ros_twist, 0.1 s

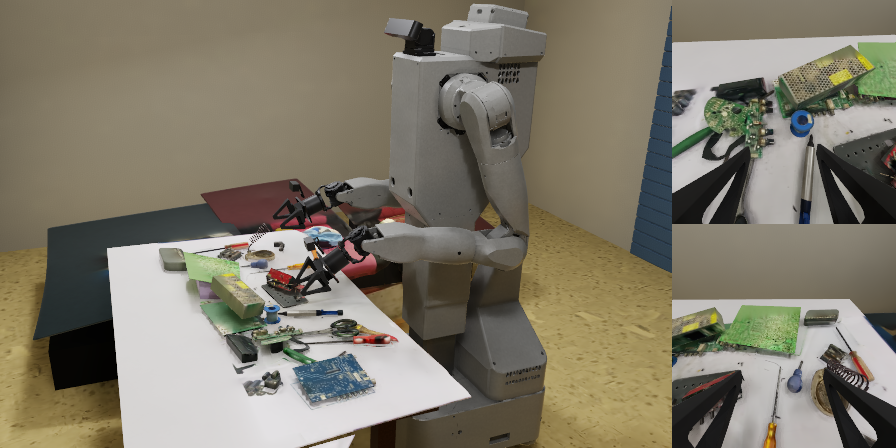R 451 -247 169, 94 -1 -34, -2 -100 -1, 89. L 502 143 118, 82 -10 -56, -11 -99 1, 70. Camera 991 1686 888, -33 -88 -34, -93 36 0

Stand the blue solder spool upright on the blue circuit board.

right_twist: {linear: {x: 0.000, y: 0.000, z: 0.000}, angular: {x: 0.00, y: 0.00, z: 0.00}}
right_gripper: {position: 0.089}
left_twist: {linear: {x: 0.051, y: -0.111, z: -0.041}, angular: {x: 0.01, y: 0.28, z: -0.14}}
left_gripper: {position: 0.065}
